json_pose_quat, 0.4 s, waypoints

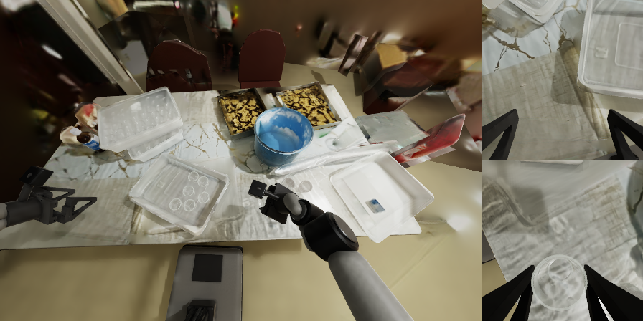R 456 -316 129, 15 42 -89, 94 -35 -1, 47. L 452 285 187, 51 -14 -85, -26 -97 0, 89. Base. Camera 372 -245 621, 45 3 -89, 3 -100 -2
{"right": {"position": [0.456, -0.316, 0.129], "rotation": [0.136, -0.801, -0.552, -0.186], "gripper": 0.047}, "left": {"position": [0.452, 0.285, 0.187], "rotation": [0.039, 0.952, -0.126, 0.275], "gripper": 0.089}, "base": [0.000, 0.000, 0.000]}

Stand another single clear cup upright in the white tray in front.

{"right": {"position": [0.511, -0.177, 0.128], "rotation": [0.132, -0.814, -0.532, -0.193], "gripper": 0.045}, "left": {"position": [0.452, 0.284, 0.186]}}
